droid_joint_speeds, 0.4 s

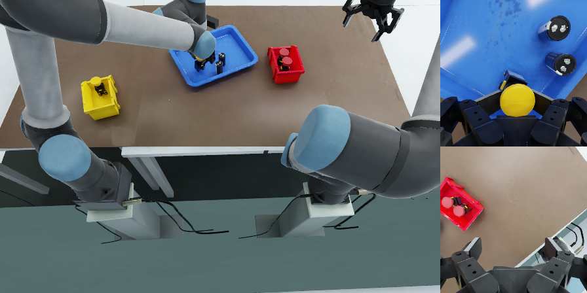R joints -205 -114 96 -73 -90 19, 332 -423 335, 2 -1 -100, -69 -72 0, 85. L joints -228 -65 103 -129 -90 -16, 491 66 73, 0 0 -100, -54 -84 0, 34. Camera -297 -1 865, 44 -1 -90, -2 -100 0

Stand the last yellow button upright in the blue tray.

[0.00, 0.00, 0.00, 0.00, 0.00, 0.00, 0.00, 0.00, -0.10, -0.06, 0.15, 0.00, 0.00, 0.34]
